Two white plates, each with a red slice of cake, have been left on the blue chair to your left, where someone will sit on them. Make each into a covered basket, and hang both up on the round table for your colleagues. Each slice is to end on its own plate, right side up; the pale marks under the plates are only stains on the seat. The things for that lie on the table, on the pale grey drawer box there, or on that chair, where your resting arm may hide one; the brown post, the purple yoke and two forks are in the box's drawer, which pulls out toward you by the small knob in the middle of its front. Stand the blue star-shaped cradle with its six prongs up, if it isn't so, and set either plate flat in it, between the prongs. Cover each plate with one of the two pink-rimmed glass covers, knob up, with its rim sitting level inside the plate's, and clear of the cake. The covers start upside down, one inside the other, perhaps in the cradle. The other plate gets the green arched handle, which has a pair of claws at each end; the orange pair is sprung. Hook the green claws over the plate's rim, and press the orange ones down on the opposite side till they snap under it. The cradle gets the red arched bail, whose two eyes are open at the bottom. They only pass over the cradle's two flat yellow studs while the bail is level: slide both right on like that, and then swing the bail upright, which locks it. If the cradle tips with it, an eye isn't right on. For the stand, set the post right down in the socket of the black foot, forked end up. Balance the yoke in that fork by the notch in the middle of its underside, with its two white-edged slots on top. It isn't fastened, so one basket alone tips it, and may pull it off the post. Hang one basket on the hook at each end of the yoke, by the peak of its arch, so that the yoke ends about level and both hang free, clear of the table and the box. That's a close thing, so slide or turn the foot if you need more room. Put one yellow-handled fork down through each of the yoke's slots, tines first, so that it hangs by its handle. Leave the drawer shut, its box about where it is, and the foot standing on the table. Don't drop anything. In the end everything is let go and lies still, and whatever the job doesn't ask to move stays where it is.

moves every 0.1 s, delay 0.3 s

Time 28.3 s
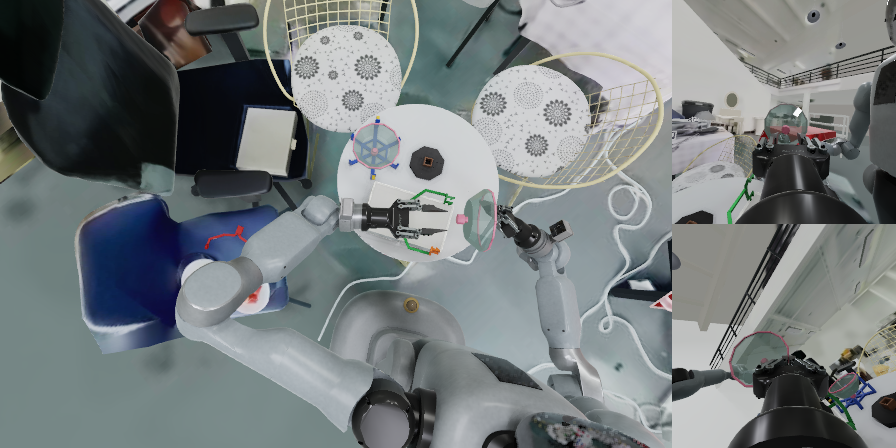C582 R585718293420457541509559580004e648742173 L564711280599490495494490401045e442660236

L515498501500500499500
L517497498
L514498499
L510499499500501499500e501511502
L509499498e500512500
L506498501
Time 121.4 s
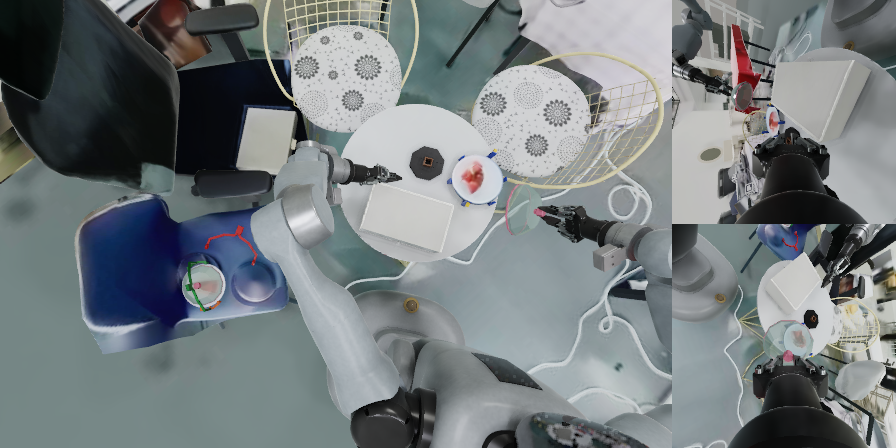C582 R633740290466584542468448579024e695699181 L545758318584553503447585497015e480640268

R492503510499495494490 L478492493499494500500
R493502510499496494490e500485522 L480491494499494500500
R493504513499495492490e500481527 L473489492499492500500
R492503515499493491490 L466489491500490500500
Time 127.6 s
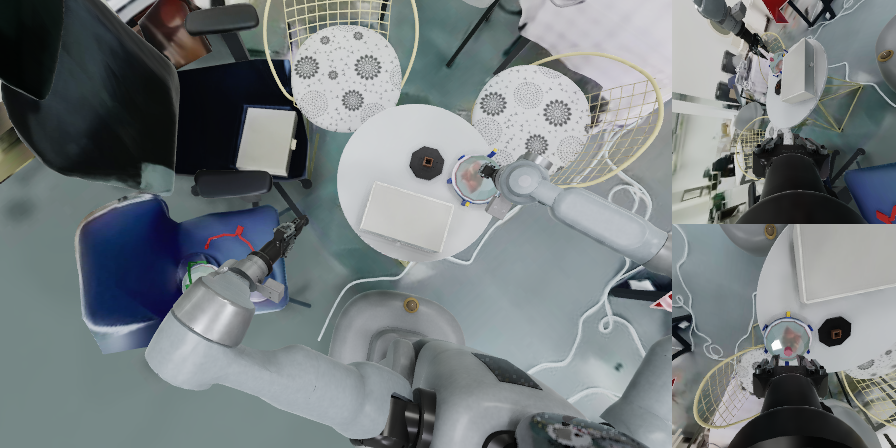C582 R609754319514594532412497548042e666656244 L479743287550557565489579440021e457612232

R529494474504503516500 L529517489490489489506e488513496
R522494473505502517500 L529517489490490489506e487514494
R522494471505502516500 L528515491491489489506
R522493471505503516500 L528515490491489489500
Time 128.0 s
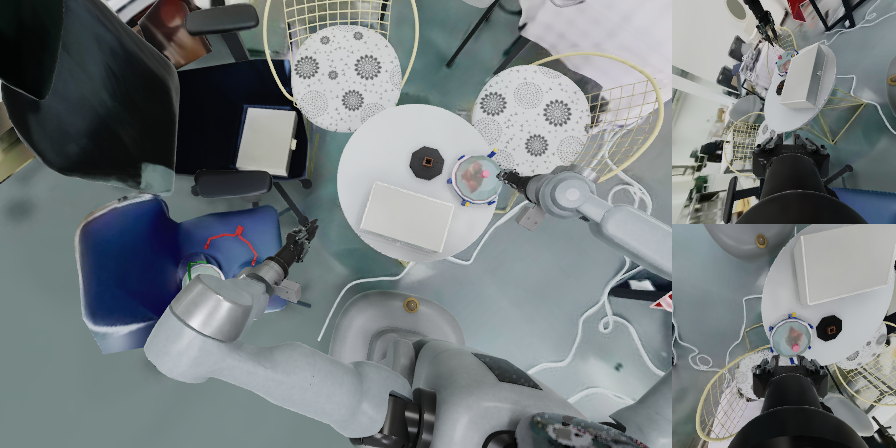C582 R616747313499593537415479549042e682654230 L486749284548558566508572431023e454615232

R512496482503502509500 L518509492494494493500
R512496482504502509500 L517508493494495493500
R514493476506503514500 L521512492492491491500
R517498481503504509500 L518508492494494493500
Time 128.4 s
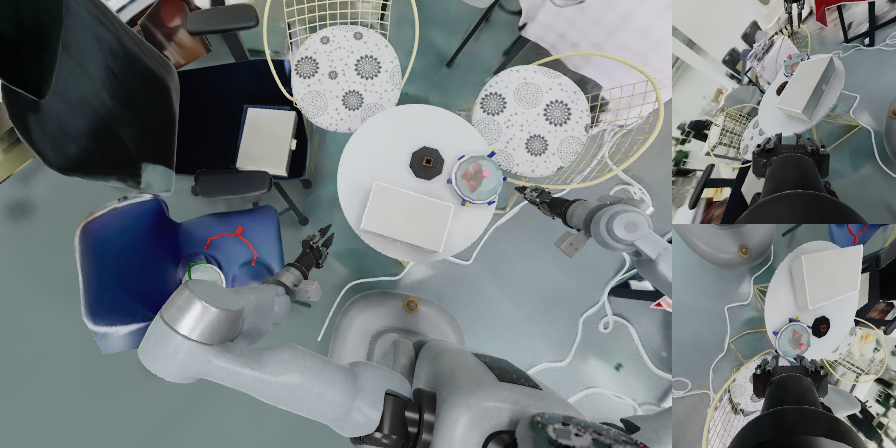C582 R625745303480587544425457550042e698657205 L496755280547559566529560426029e449622231

R511497480503503509500e508509458 L518508492494495493506
R514493476506504513500 L520511493492491491506e487518490
R516499481503504508500 L517508493494494493500e489514491
R511497480503503508500 L518506494494495493500
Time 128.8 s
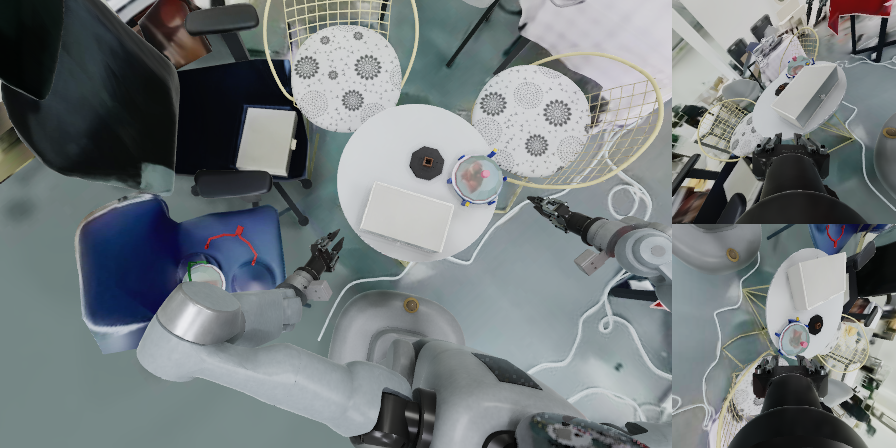C582 R630742296469580551434443549042e704659187 L502759278546560565542550424030e446626229

R514492476506505513500 L520510493492491491500
R516499481503505508500 L516506493494494493500
R512498479503504508500 L517506493494495493500
R513491475507506513500 L520509493491492491500
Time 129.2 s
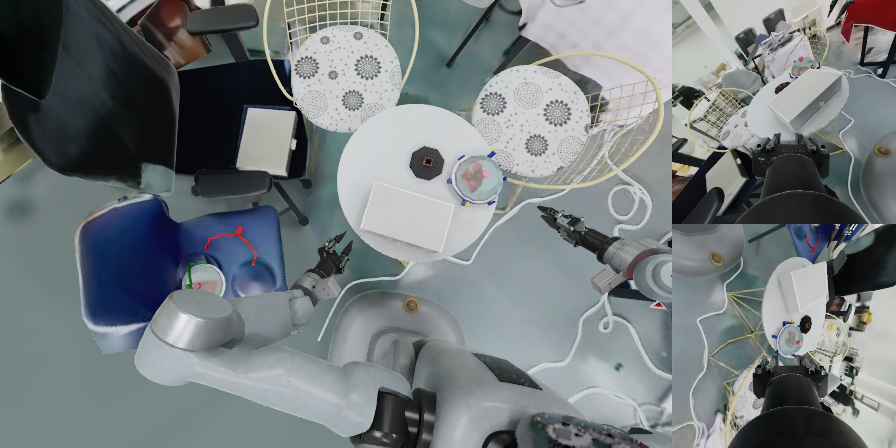C582 R635739289460570559447430548042e705661169 L509764276545562564556537426034e442632226

R515500480503505508500 L516506493494495493500
R510499479503504507500 L516504495494495493505
R514492476506507512500 L520508493491492491505
R513500479502506508500 L524507492490491489500
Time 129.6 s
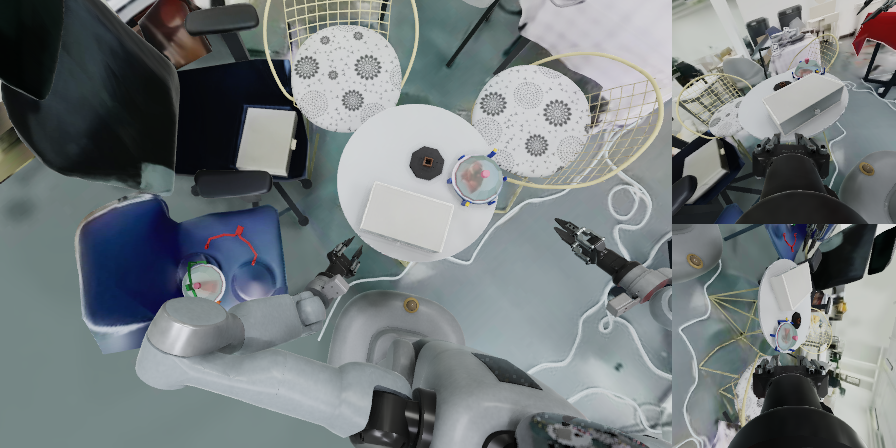C582 R642737281456559567462420546042e703659151 L515767273546563563567522429034e438640223

R503503492 L524506493490490488500
R497499499 L523505495490491488500
L522503495490491488500
L519500497490491488500
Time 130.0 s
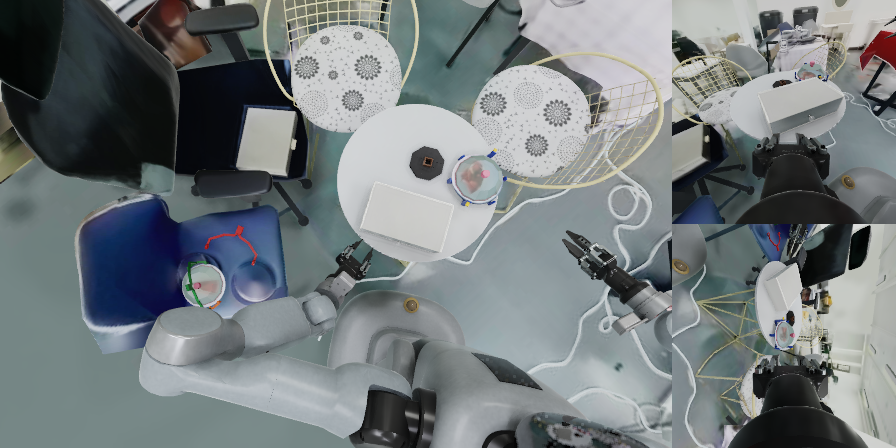C582 R646735274455551573474414544042e699657140 L523770271546565560577504437038e435648218

L520499496490492488500
L517497497490493488500
L515495496490493488500
L509496499495496493500
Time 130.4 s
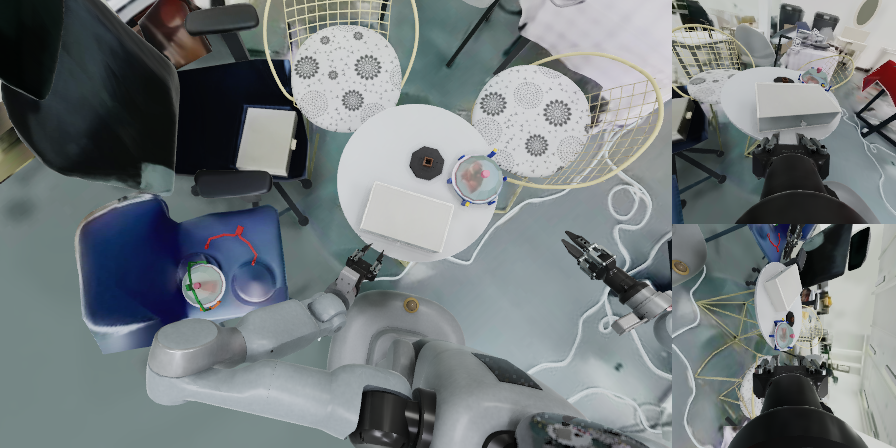C582 R646735274455551573474414544042e699657140 L531772268549566557584480450038e432657211

L508495498495497493500
L508494498493496491500
L506494499494497493500
L503497500497499497500
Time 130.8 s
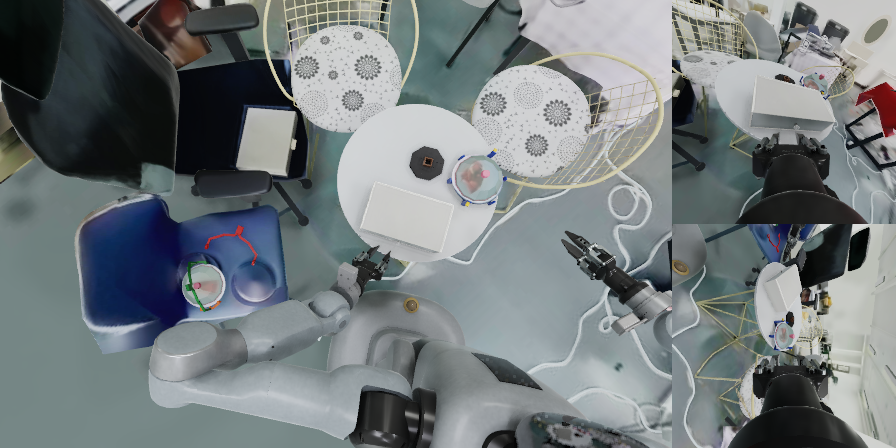C582 R646735274454551573474414543042e699657140 L536771267554565553584462461038e432660210

L503496500497499497500
L504495498496498494500
L504495498496498494500
L502497497495497495500
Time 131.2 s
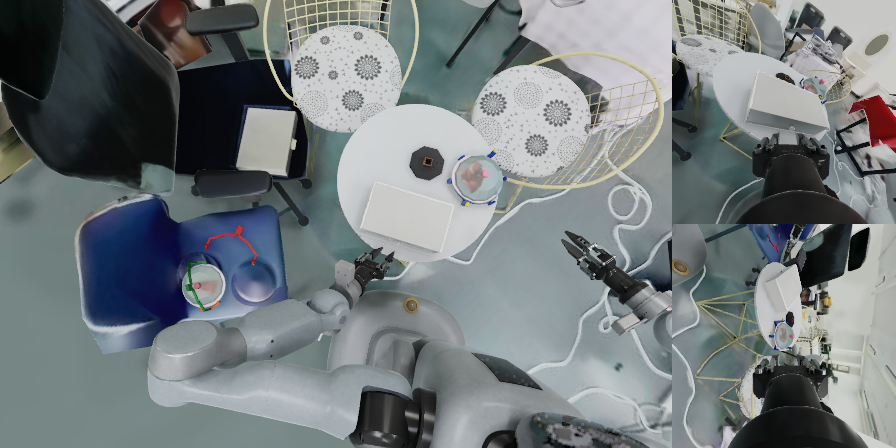C582 R646735274454551573474414543042e699657140 L538770266557564551582452468038e432658211

L502497498496498497500
L501498499
L502499499
hold
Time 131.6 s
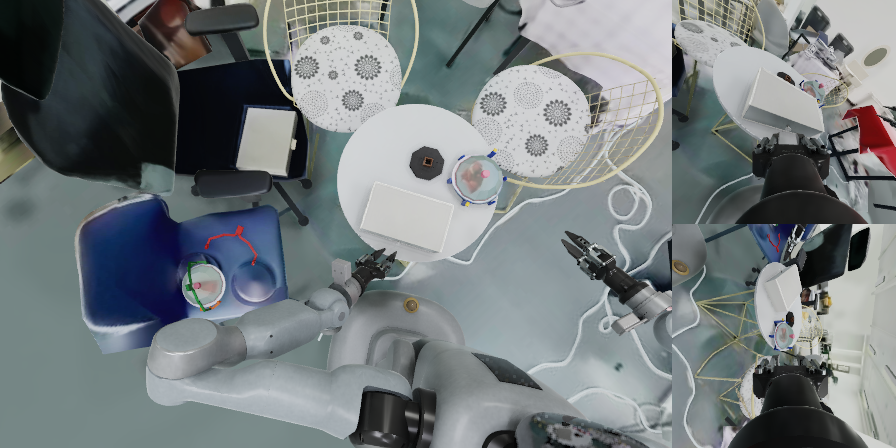C582 R646735274454551573474414543042e699657140 L539768266560563549579444475038e432657212

hold
hold
hold
L506504504
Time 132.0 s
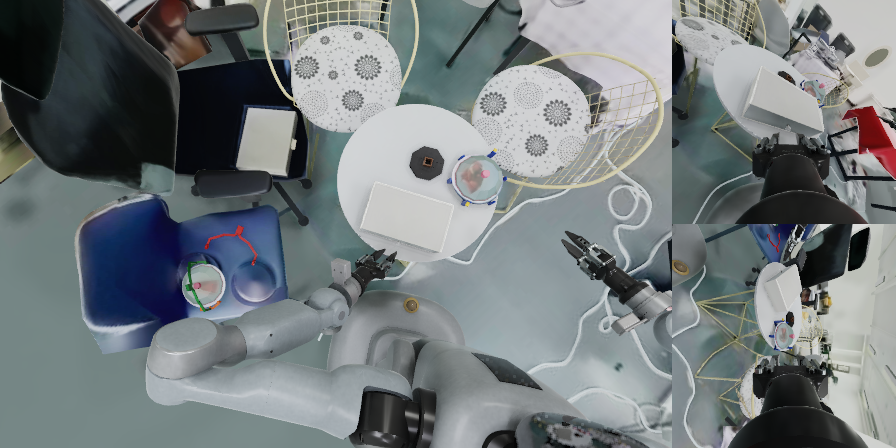C582 R646735274454551573474414543042e699657140 L539768265560563548579443476038e432657211

L510509508
L509510510501500499500
L506508509
L503506506
L503504505
L503504504
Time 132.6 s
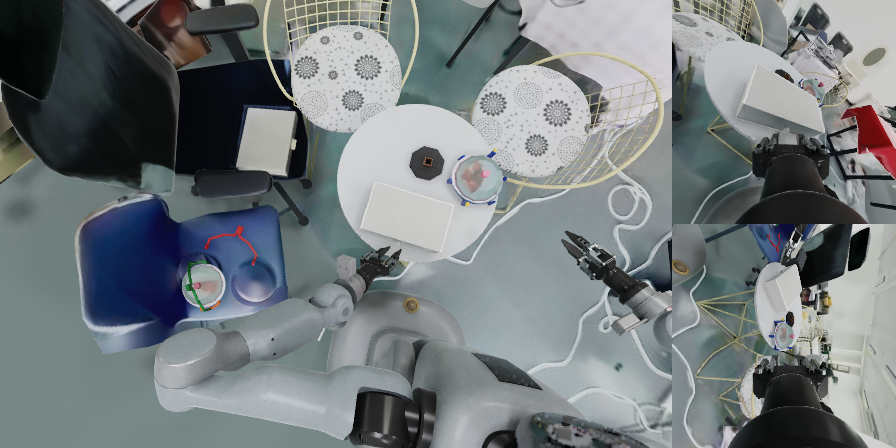C582 R646735274454551573474414543042e699657140 L543771267562563548578443475038e431667205

L503505504
L502505503
L502505503
L503505503
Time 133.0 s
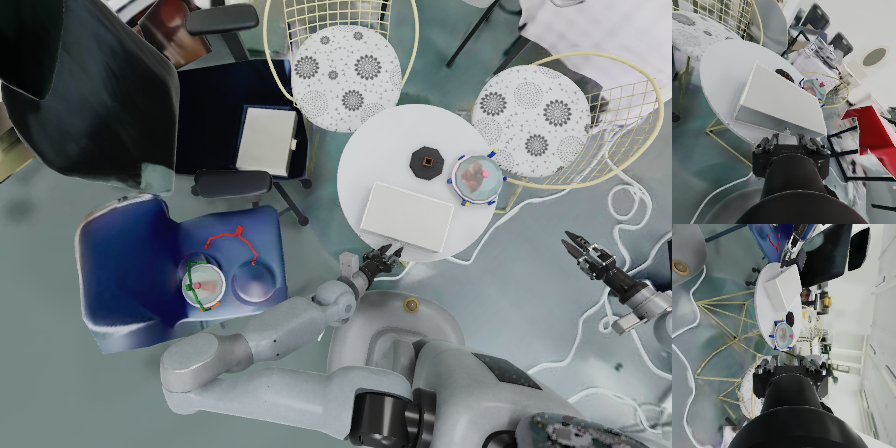C582 R646735274454551573474414543042e699657140 L545773269562562548578443475038e431674202

L502504502
L500502500499500500461
L499502499499500500461
L499501500500500500473
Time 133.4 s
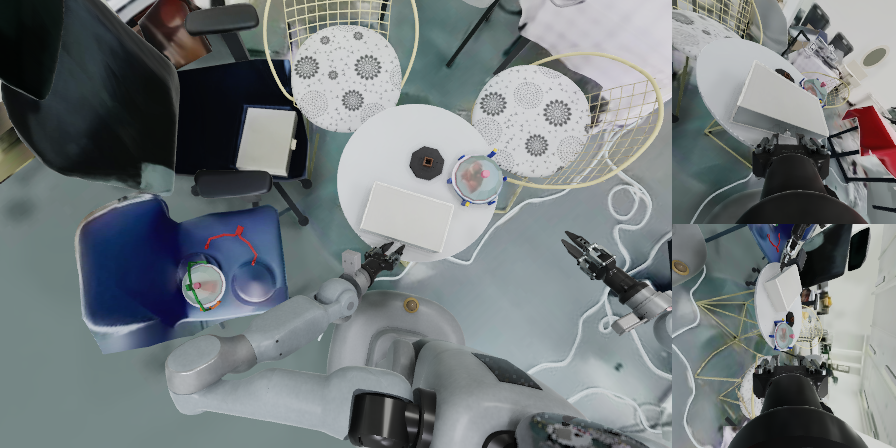C582 R646735274454551573474414543042e699657140 L546774271562562548578443475038e432678200

L499500500500500500484
L499500500500500500484
L499501500500500500484
hold
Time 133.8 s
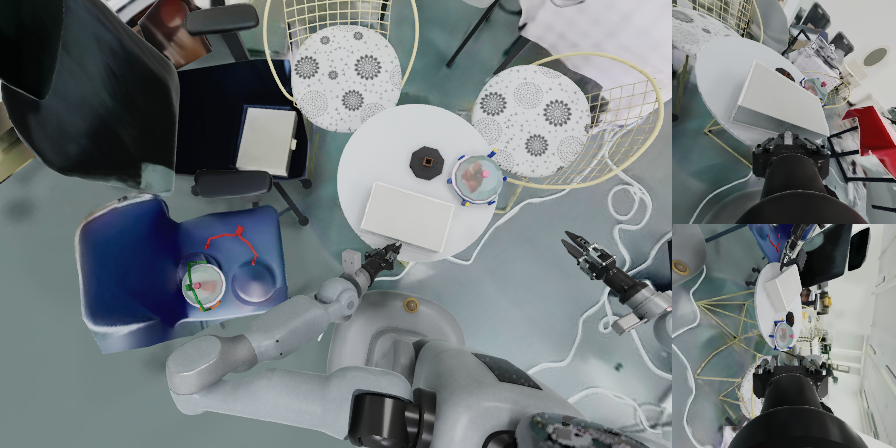C582 R646735274454551573474414543042e699657140 L546774271562562548578442475017e432678200

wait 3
L496500488
L492500477
L493500470
L493500470
L493500469
L493500469
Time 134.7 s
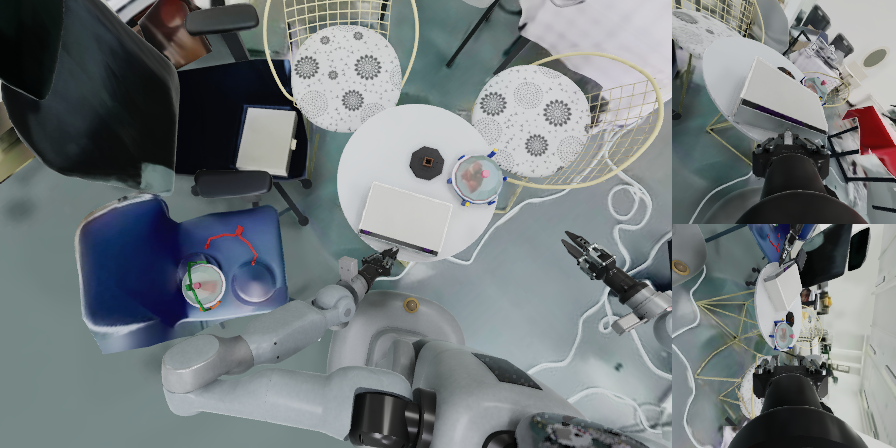C582 R646735274454551573474414543042e699657140 L544775267561562549578442475017e431674201

L497500481
L498501484
L496500481
L496500480
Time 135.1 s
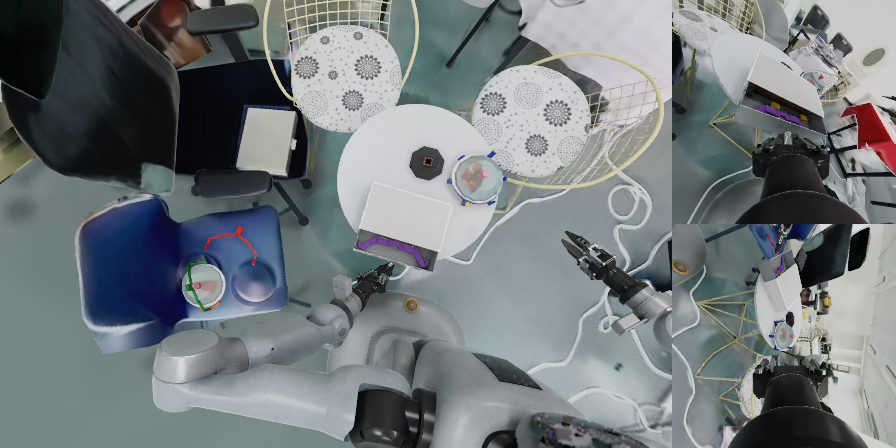C582 R646735274454551573474414543042e699657140 L540775255561562549578443475017e431664206

L498500487
L499501489
L498501489
L498500489
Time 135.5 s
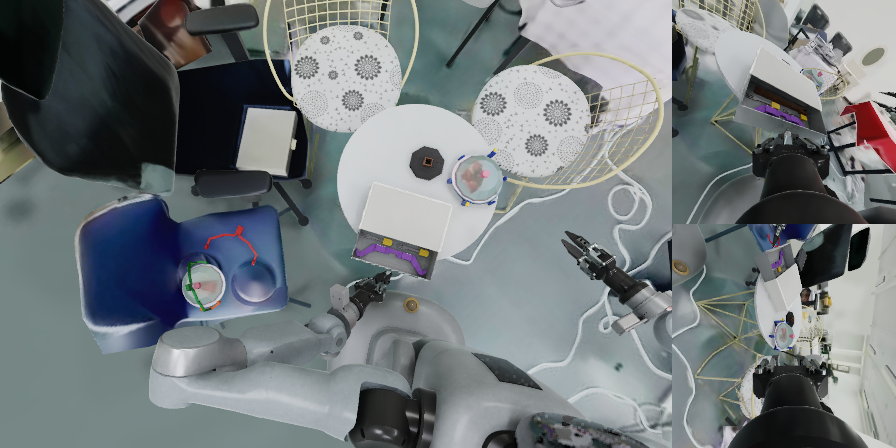C582 R646735274454551573474414543042e699657140 L539775249561562549578443475017e431661209

L499500490
L499501491
L499501491
L499500491
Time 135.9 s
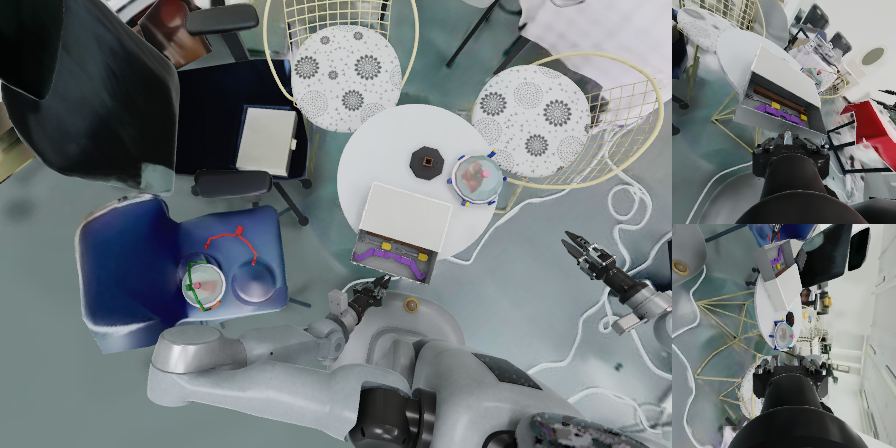C582 R646735274454551573474414543042e699657140 L538775246561562549578443475017e432660210

L499500491
L500500494
L500501496
L501501497
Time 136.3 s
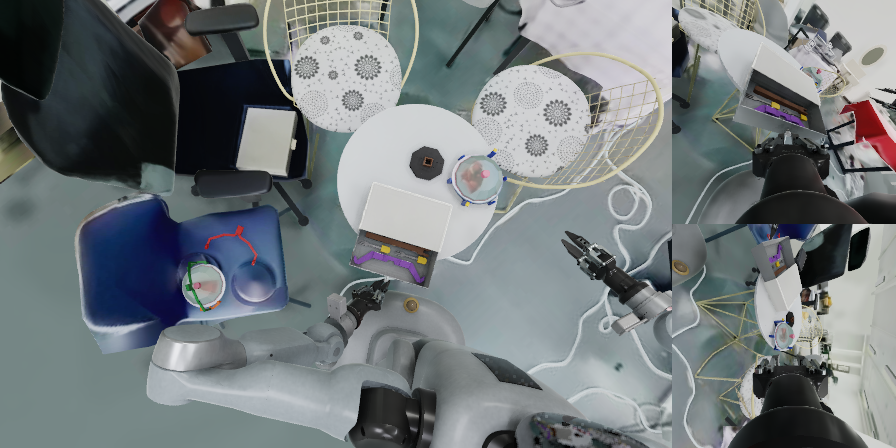C582 R646735274454551573474414543042e699657140 L537775244561562549578443475017e432660210

L501500497
L501500497
L501501497
L501501497
L501500497
L501500497
L501501497
L501501497
L501500497
L501500497
L501501497
L501501497
L501500497
L501500497
L501500497
L501500497
L501501497
L500501497
L500500498
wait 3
L500501496
L499501494
L498500493
L499500495
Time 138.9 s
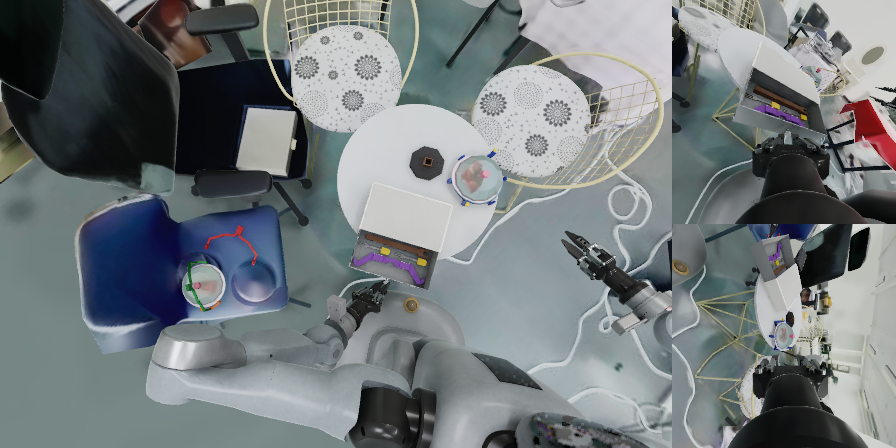C582 R646735274454551573474414543042e699657140 L537775242561562548578443475017e432659211

hold
hold
hold
hold
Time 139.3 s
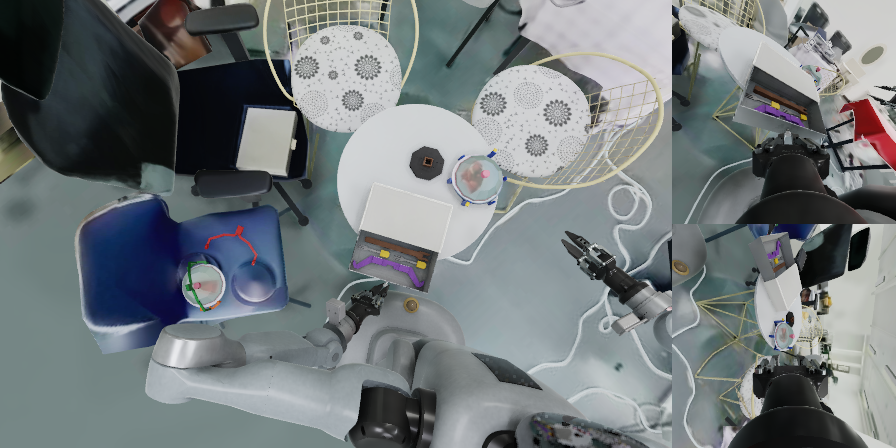C582 R646735274454551573474414543042e699657140 L537775240562562548578442475017e432659211

L500500500500500500520
L500500500500500500520
L492490494500500500517
L483479488500500500505
L486475488501506503500
L492474492503511504500
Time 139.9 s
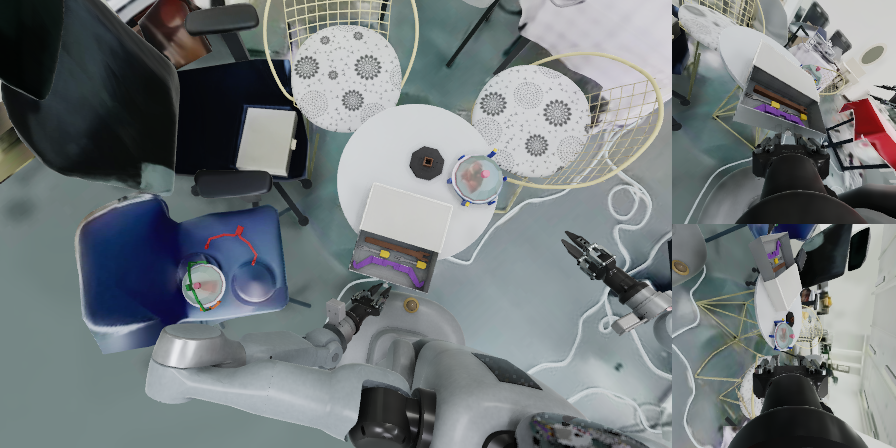C582 R646735274454551573474414543042e699657140 L536774240562562548578442475032e433657213

L499478500505515505500e517460517
L502485505505516506500e511465502
L504487511506515506500
L505488512507515506500
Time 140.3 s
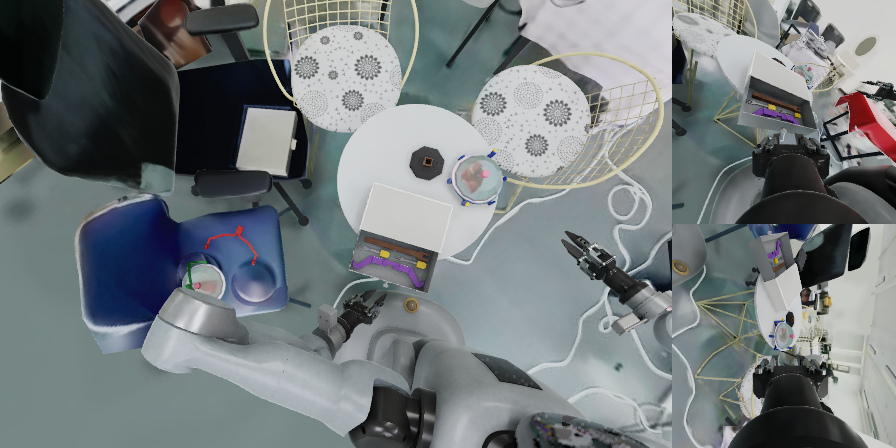C582 R646735274454551573474414543042e699657140 L531764235564564543577446465035e440641228

L507491515508515506500
L507495517507515507500e502484490
L508497518507515508495e499489487
L509498519508515507495
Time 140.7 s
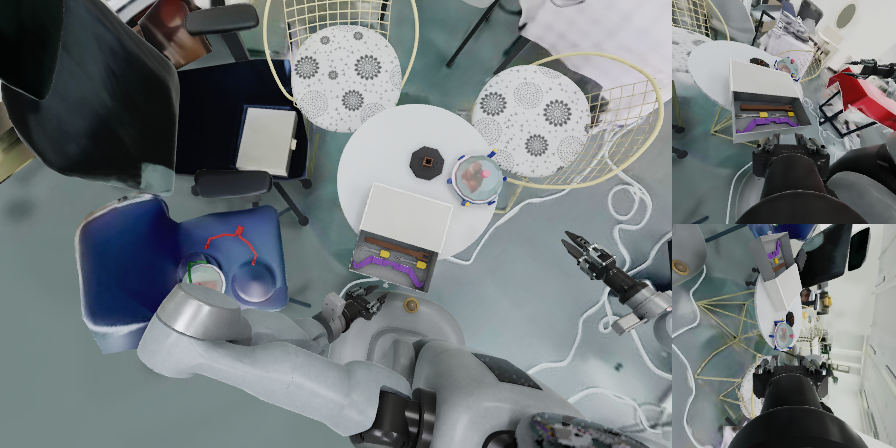C582 R646735274454551573474414543042e699657140 L533760238567567533571457444035e445629229

L509500518508515507495
L507503519508514508500
L508503517507514509500
L509502517507514509500
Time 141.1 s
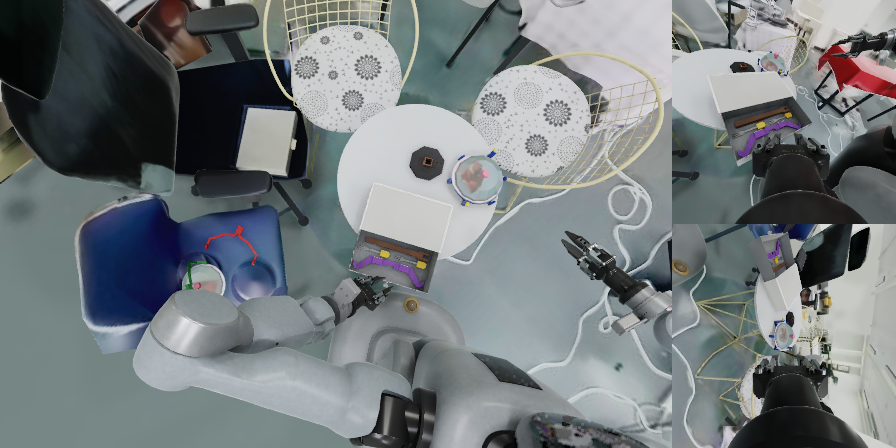C582 R646735274454551573474414543042e699657140 L536759244566572524560470425031e446625227

L510502517508514509500
L509503516508513509500
L511501515508513509500
L511501515509513509500
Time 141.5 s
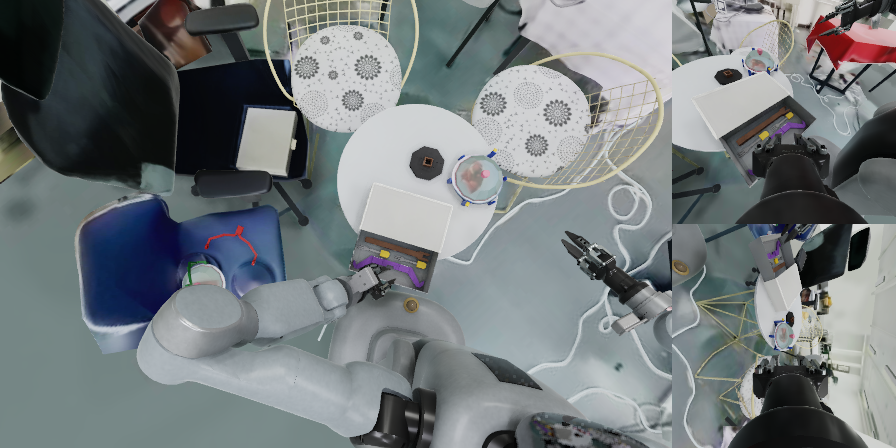C582 R646735274454551573474414543042e699657140 L539761249561577518547483413030e446626229

L512500514509513509500
L513500511508513509500
L513500510509513509500e519499525
L512500509509513509500e522498525
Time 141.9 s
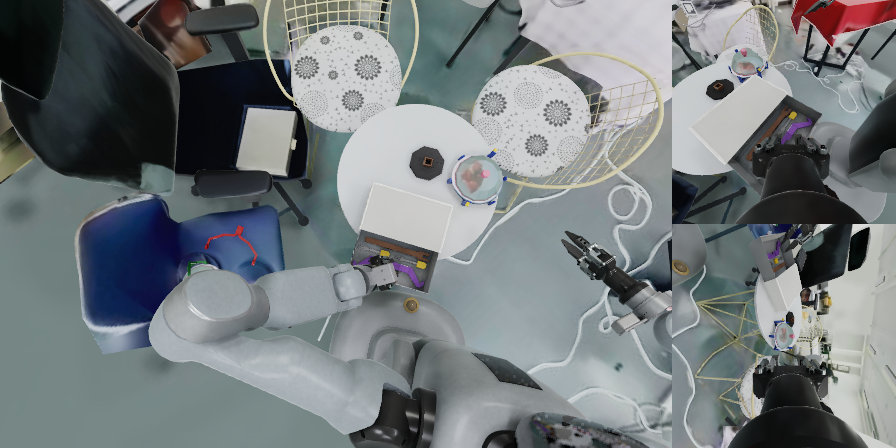C582 R646735274454551573474414543042e699657140 L542763255551585516528501404030e449628236

L513499507509513509500
L513498508509513509500
L513498506509512509500
L512498506510512509500
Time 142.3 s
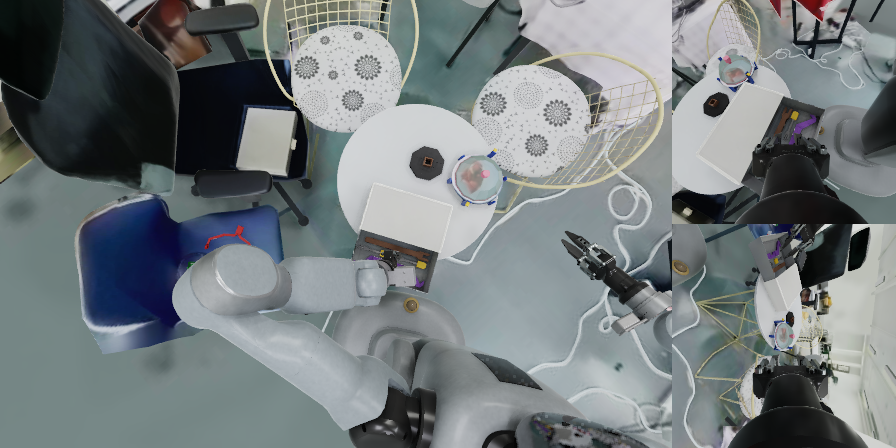C582 R646735274454551573474414543042e699657140 L546764258541589518509516402030e458627247

L512497503510513509500
L512497504510512509500
L509504502507508505500e540494520
L506509500503504502500e534497516
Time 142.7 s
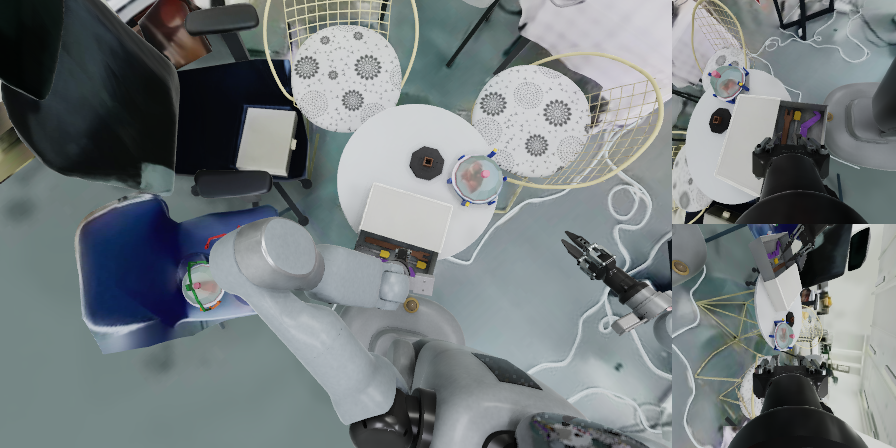C582 R646735274454551573474414543042e699657140 L550763261532592524488529405030e472624257

L500511501
L502508504502501501500
L503506504e518500507
L503505502501502500500e521497506
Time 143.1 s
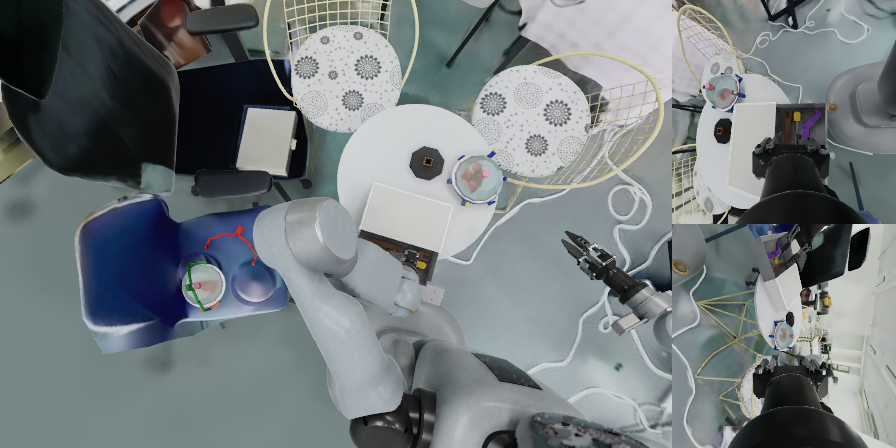C582 R646735274454551573474414543042e699657140 L553766261528592529476535409030e486623265

L501505503
L501505504502501501500
L502505503
L502503502e511499503
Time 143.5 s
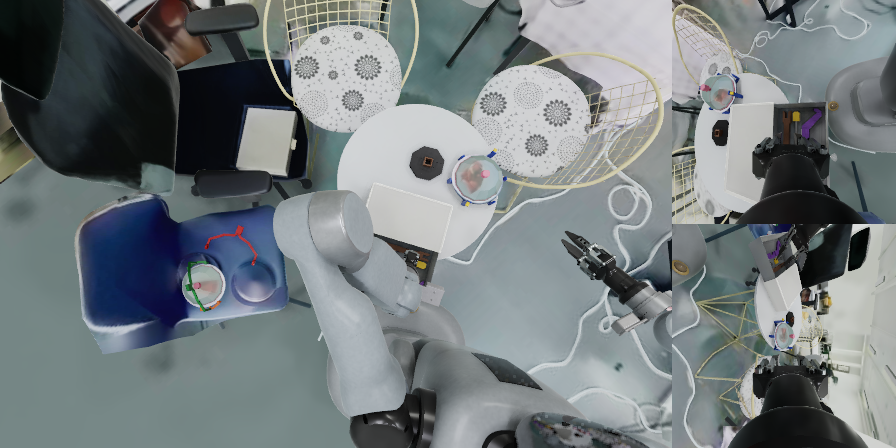C582 R646735274454551573474414543042e699657140 L553768262527592529474536410030e492624267

L502500503e509497501
L501499503
L501499503
L501499503
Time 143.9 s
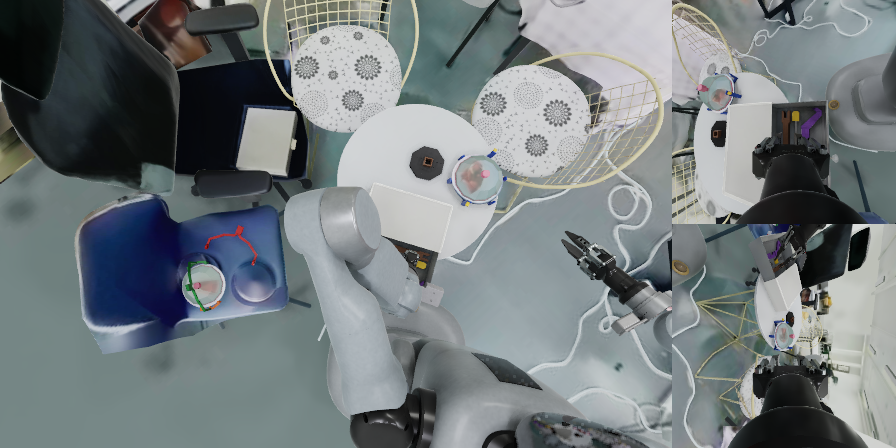C582 R646735274454551573474414543042e699657140 L553770262527592530473537411030e495626269

L501499503
L501499503
L501499503
L501499502
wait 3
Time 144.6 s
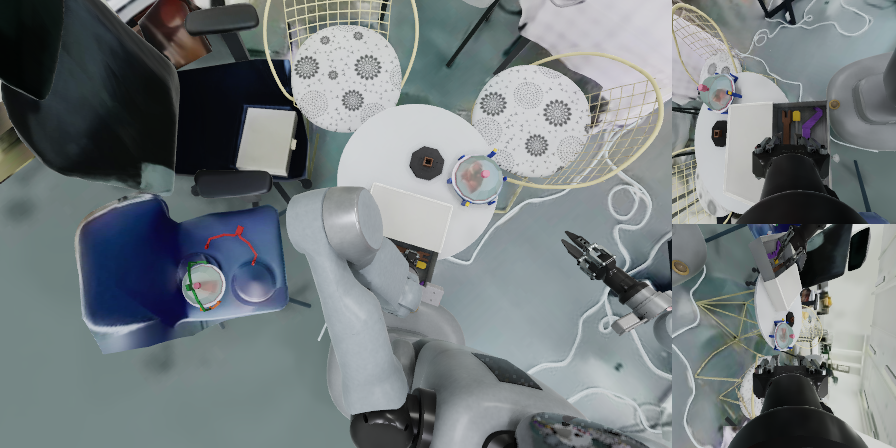C582 R646735274454551573474414543042e699657140 L553770262527591531473537411030e495626269

L504512505
L508524509
L508523509
L506517508
L503509504500500500470
L501503501500500500470e506501502
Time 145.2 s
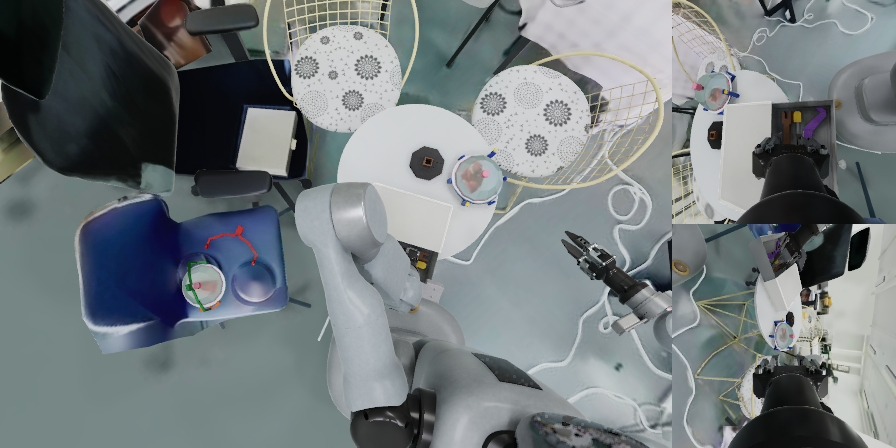C582 R646735274454551573474414543042e699657140 L555776264527591530473537411030e498630272

L501500500500500500481
L500500500500500500481
L500500500500500500481
L500494500
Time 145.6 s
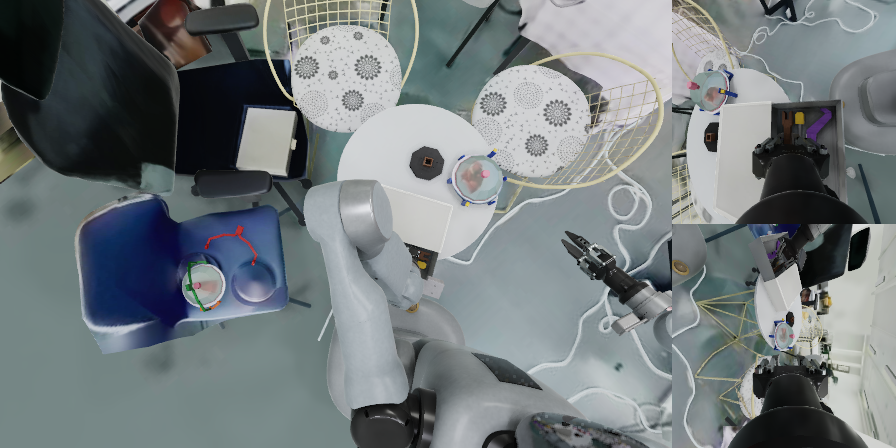C582 R646735274454551573474414543042e699657140 L556779266527591531473538411019e500634274

L500487500
L499485495
L498486492
L497483489
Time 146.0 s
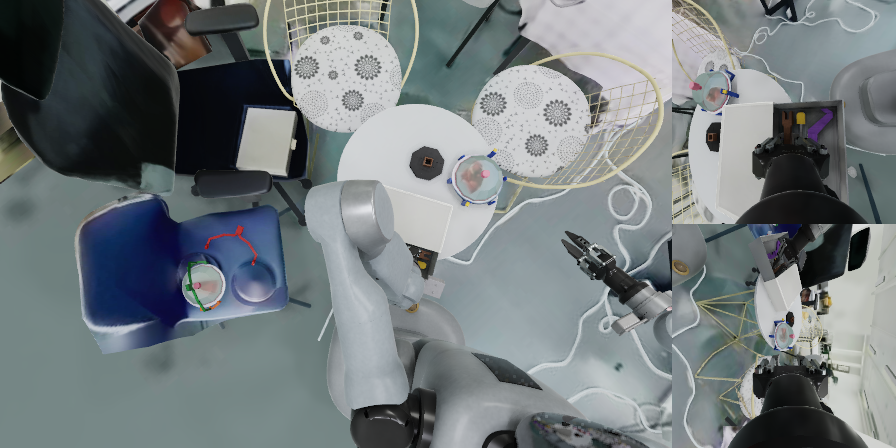C582 R646735274454551573474414543042e699657140 L556777266527591531473538411019e501632273

L496479488
L497471490e495469483
L499465494e493460475
L501478497
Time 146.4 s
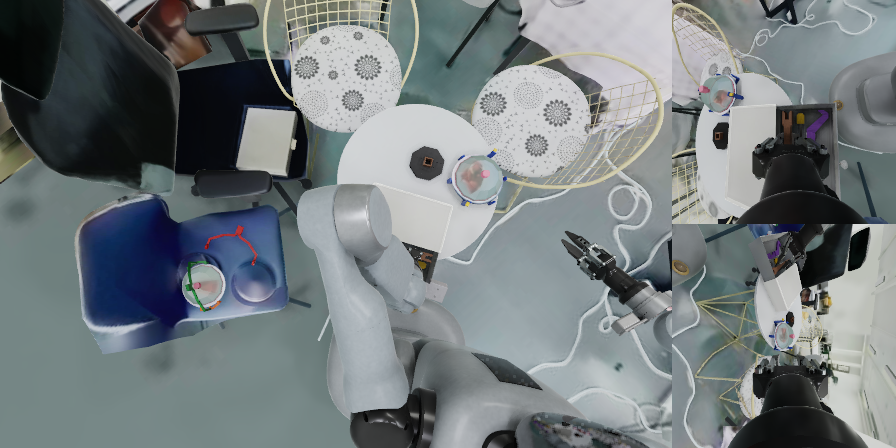C582 R646735274454551573474414543042e699657140 L556770264527591531473538411019e498625270

L500494497
L499500498
hold
hold
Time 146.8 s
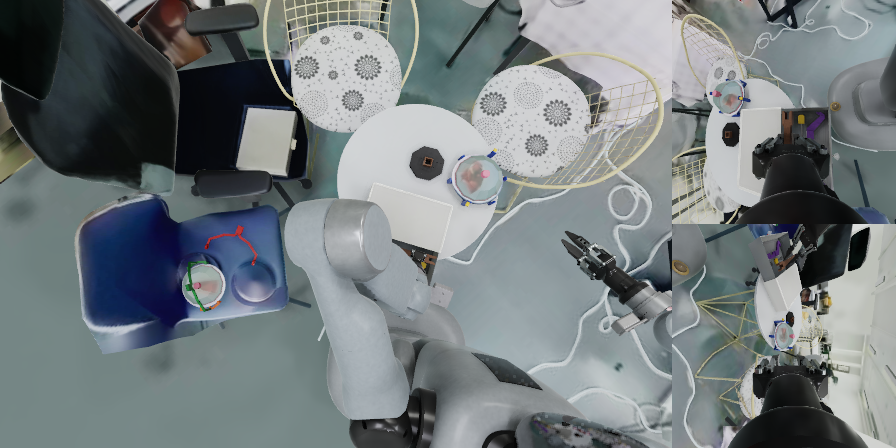C582 R646735274454551573474414543042e699657140 L556760263527591531473538411019e496614263

hold
L499486509498498494490
L499471520496496488490
L496468528496494485490
L495472530496494483490
L493475529497494483490
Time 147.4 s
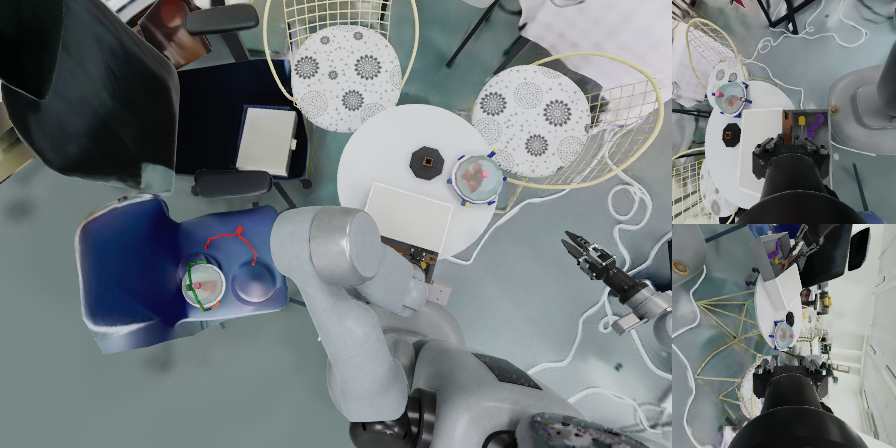C582 R646735274454551573474414543042e699657140 L556756264532590528477537410019e490611258

L492476529498494483490
L492478526498495482490e456516469
L491479526498496482490e459521473
L492480527499496482490
